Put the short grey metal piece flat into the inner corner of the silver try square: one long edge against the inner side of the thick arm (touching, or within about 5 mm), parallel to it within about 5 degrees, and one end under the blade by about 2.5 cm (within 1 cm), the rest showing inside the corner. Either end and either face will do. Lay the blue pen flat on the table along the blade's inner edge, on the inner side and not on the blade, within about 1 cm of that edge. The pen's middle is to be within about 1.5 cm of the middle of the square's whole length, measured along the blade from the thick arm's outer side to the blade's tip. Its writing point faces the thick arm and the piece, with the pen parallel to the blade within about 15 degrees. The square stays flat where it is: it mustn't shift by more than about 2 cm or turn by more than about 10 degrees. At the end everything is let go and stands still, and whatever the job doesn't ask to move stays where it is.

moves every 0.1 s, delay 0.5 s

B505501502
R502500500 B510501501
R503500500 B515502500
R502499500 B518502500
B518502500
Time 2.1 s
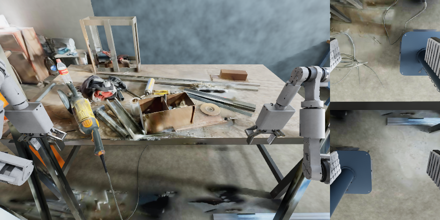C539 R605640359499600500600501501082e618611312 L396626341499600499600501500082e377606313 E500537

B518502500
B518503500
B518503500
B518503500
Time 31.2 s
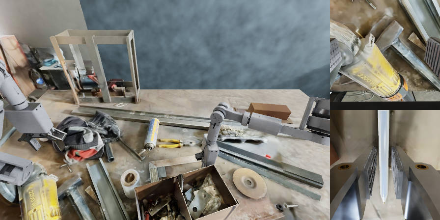C539 R551682351500600493500507600012e617587328 L396626341499600499600501500082e377606312 E500537

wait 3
R499495501
R499488502
R496482504
R492478505500501500500
R483484507500507501500
R476493509500512500500
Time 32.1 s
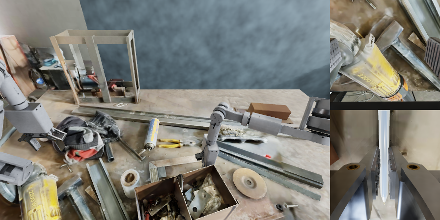C539 R551682351500600493500507600008e617587328 L396626341499600499600501500082e377606312 E500537

R470498509500519500500
R466499509500525501500
R465499509499533501500
R465499509499538500500e468512494
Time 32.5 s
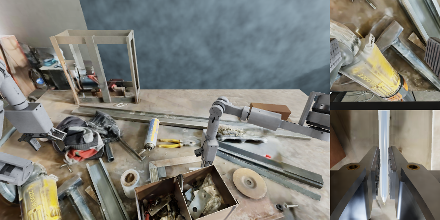C539 R549675352500600492502508600008e614584329 L396626341499600499600501500082e377606312 E500537

R471500507499544500500e476516492
R476500504499550501500
R486500502500551501500
R493500501500552502500
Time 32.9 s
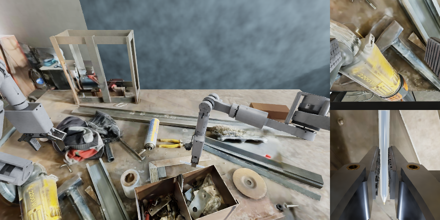C539 R537674356497600492536508593008e604586330 L396626341499600499600501500082e377606312 E500537

R498501500500551502500
R500501499500552501500e498526482
R499501499500552501500e492528480
R498501498500552502500
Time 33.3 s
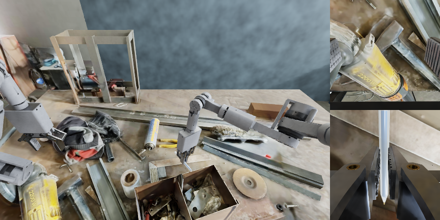C539 R526673360493600496588508547008e595591327 L396626341499600499600501500082e377606312 E500537

R499500498500547501500
R499501498500543501500
R498500499500537501500
R498500498500530501500
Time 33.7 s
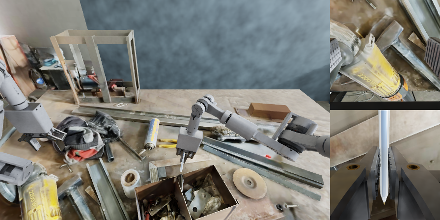C539 R525673360491600504594510468008e595599322 L396626341499600499600501500082e377606312 E500537

R498501499501523500500
R498503499500518500500
R499509499500511500500
R500514499500504500500
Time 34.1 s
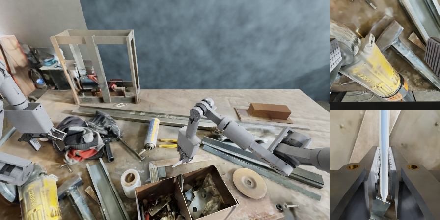C539 R525673360494599510550511414008e591606315 L396626341499600499600501500082e377606312 E500537

R500514499
R500511499
R500505499
hold
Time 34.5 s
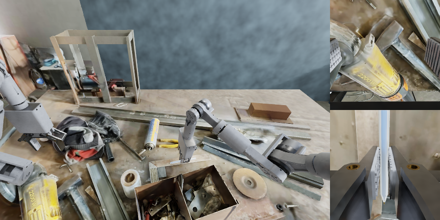C539 R525674360497599512519512403008e586609312 L396626341499600499600501500082e377606312 E500537

hold
hold
R500501500
R500502500
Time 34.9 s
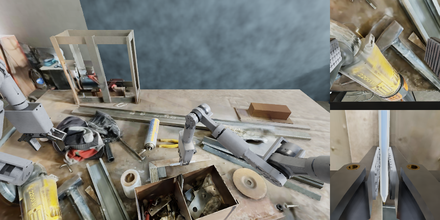C539 R525679360498599512517512402008e586611310 L396626341499600499600501500082e377606312 E500537

R500503499
R500504499
R500504499e506498503
R500503499e507497505
R502501501501500500508
R501500501500501500508
